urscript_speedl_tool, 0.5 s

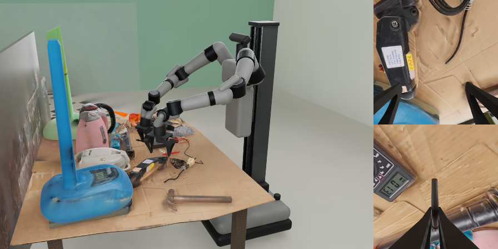R -235 747 1804, -14 99 5, -38 0 -93, 8. L -121 677 1485, 0 100 0, 91 0 -42, 89. Camera 813, 0 34 94, 100 0 0

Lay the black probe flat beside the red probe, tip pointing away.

speedl(in_tool([0.209, 0.012, -0.069, -0.11, 0.02, -0.77]), a=5) # right
rq_move(255) # right
speedl(in_tool([0.000, 0.000, 0.000, 0.00, 0.00, 0.00]), a=5) # left
rq_move(1) # left
